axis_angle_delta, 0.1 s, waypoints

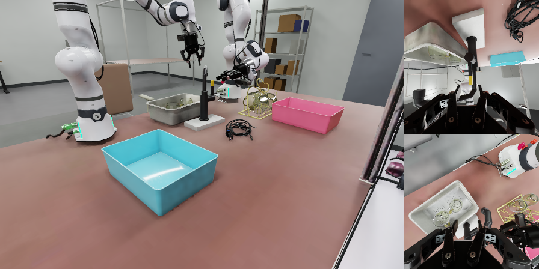R 57 60 309, 8 14 -99, 47 87 16, 56. L 221 107 245, -24 -93 -27, 97 -26 3, 46. Camera 990 -823 429, -64 65 -40, 71 70 1

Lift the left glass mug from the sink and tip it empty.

right position: -1.5 -1.4 -4.2; rotation: 0.13 -0.06 0.99 12.5; gripper: 5.5
left position: 0.1 0.0 0.0; rotation: 0.61 0.74 0.27 0.6
